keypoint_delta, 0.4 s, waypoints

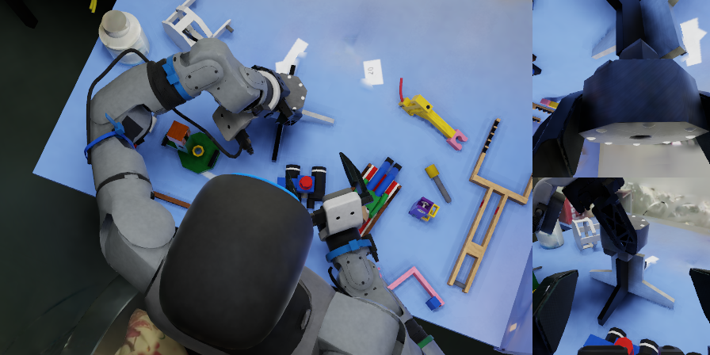R 74 864 206, -32 9 94, 95 1 32, 81. L 29 890 325, 40 88 24, -51 0 86, 64. Camera 1008, 0 98 22, 100 0 0

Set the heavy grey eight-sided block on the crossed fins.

R500500500496500499504500501 L499498507519497474482498545
